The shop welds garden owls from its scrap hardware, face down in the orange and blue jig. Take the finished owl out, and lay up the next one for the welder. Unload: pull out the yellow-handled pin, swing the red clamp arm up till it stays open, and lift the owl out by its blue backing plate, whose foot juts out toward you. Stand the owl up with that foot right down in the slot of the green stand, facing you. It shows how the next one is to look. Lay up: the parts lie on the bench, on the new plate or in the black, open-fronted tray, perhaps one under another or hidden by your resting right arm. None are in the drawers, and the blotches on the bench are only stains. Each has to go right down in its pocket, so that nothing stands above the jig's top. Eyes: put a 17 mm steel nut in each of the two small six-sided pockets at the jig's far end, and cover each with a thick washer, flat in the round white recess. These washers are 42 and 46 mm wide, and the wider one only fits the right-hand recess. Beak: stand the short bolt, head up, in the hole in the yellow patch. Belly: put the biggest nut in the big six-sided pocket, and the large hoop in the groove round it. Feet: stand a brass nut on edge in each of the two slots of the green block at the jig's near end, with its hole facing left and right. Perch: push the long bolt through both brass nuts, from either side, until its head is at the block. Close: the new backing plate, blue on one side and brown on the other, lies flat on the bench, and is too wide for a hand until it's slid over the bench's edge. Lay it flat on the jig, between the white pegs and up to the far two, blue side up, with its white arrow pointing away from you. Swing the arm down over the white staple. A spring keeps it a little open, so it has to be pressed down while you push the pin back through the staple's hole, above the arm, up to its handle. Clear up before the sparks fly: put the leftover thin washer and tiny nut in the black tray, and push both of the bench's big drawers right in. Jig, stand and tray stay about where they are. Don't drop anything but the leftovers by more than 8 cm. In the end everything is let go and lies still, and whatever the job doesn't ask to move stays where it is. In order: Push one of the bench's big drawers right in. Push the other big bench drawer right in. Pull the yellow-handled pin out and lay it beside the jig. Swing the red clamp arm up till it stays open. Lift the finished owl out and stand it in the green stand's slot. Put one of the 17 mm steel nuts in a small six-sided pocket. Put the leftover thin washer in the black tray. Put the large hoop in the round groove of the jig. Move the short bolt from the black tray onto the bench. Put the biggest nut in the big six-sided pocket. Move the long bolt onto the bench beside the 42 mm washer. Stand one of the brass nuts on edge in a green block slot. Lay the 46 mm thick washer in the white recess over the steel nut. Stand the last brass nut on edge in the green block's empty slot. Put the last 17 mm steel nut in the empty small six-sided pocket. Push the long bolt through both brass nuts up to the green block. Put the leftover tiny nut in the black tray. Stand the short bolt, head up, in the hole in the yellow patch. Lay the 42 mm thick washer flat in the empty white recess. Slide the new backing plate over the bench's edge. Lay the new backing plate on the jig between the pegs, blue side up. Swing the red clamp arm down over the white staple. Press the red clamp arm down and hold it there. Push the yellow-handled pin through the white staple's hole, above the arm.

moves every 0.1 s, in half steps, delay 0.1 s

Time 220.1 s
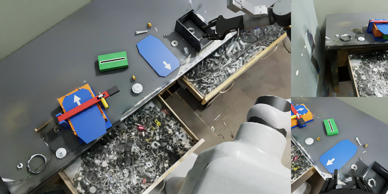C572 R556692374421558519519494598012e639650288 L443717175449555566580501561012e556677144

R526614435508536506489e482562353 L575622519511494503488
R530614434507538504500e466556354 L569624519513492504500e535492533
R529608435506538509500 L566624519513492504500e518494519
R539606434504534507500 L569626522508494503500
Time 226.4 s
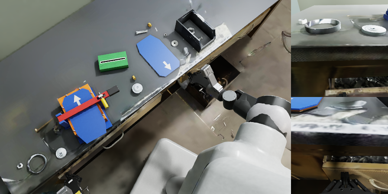C572 R554771373442544569576500565000e618684277 L411771250440543568575500566000e512701173

L499496504
R516488482500500500540 L513484487500500500530
R532476464500500500540 L529472469500500500530
R539466448493502501531 L550462451490508518523
R536460440487504504512 L563456444483516537506
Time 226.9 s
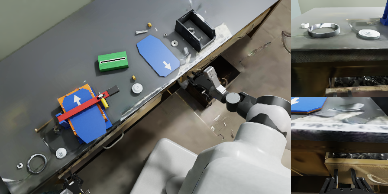C572 R559767367442545568577502564038e622680273 L416765245439541568576506564028e517700167

R509450429481504510500 L565458467480524548500
R487444421477504511500 L562462492475528555500
R450434417476504515500 L558456519477530556500
R429432416474506517500 L559452535480530556500
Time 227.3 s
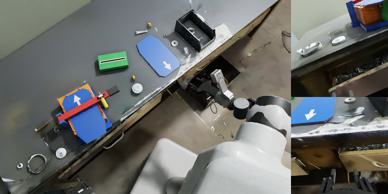C572 R556757353441550563578518560039e629671262 L427756243439528574576547545029e524696156

R406432421476506518500 L560440550484530558500
R395434429477506517500 L564432563485532556500
R385436439481504515500 L564424577487530558500
R382438445484504515500e494514506 L564418586488530559500
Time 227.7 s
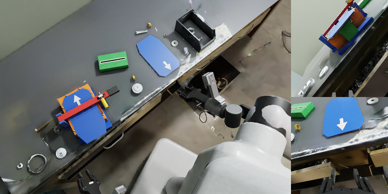C572 R537745338438554557578535552039e629668256 L439743255447513584555581522029e524695152

R376438450487502515500e490528521 L561422588487526561500
R372440449489498514500 L551424584485522562500e490506510
R369440455489500514500 L542438571488516554500
R369438457487500515500 L530450560491512545500
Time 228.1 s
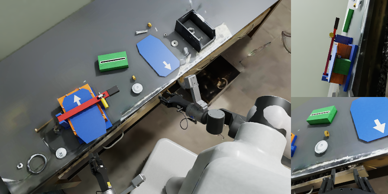C572 R513734328435554553576545547039e623675258 L450729271458503591517598505029e522695153

R368434459486498514500e443572539 L522468543493508532500
R369434460487498513500e434574550 L514476528494506523500
R366432457487494513500 L505488514497504511500
R370432456484494513500 L500494506
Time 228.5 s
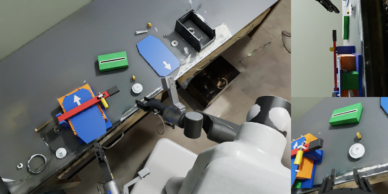C572 R488724320431556546572555542039e610688262 L453724277462500593500600500029e520696154

R387436462486496511500e408556531
R404446465487496510500e420544541
R431460475493494507500
R451472484494496506500
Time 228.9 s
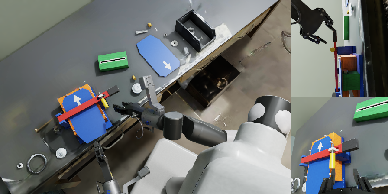C572 R470714313427555539568563538039e595697267 L453724277462500593500600500029e520696154

R476486493e481510524
R490494496e497504525
hold
hold
